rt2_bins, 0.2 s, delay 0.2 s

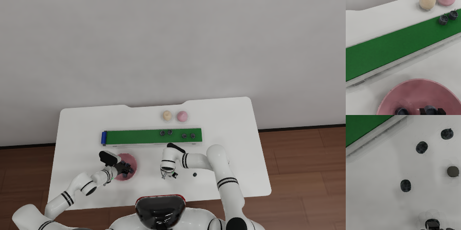R 264 -27 42, -1 2 -100, -56 -83 -1, 1. L 321 198 79, 37 -31 -87, -53 -85 8, 23. Camera 65 -43 1296, 40 -2 -92, -8 -100 -1

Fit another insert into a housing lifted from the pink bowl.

0 130 122 133 128 133 61 255 99 97 124 147 143 97 183
